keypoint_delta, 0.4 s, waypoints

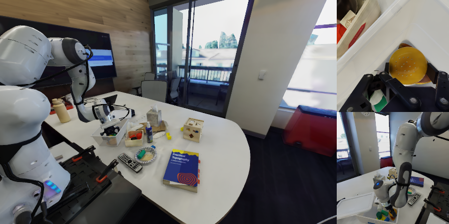R -453 621 758, 20 96 -19, -75 3 -66, 72. Camera 643, 0 43 90, 100 1 0

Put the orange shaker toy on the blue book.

R499443498469501475529498527
